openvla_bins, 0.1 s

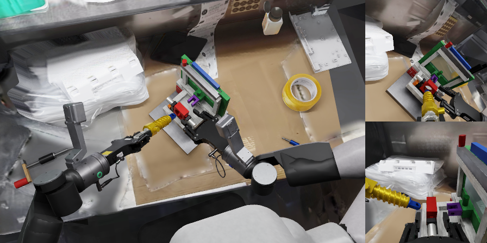R 24 -8 1017, -68 -57 45, 72 -61 32, 39. L -103 36 931, 58 -41 70, 76 -3 -65, 32. Camera 1099, 0 -30 -95

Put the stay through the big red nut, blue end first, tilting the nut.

127 127 128 128 128 128 137 128 128 128 128 128 128 0
